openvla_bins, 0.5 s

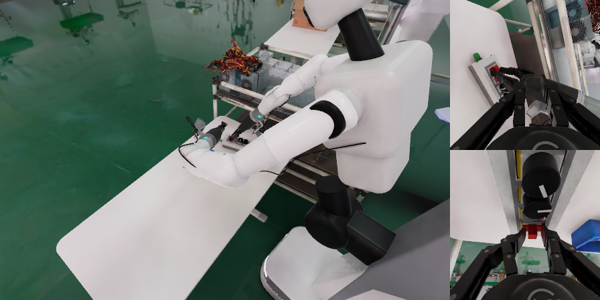R 44 -78 1373, -50 43 75, -40 66 -64, 25. L -4 -124 1184, 29 -37 89, 48 -75 -46, 23. Camera 997, 0 -70 -71

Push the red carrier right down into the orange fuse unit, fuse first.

128 123 123 128 128 128 69 128 128 128 128 128 128 58
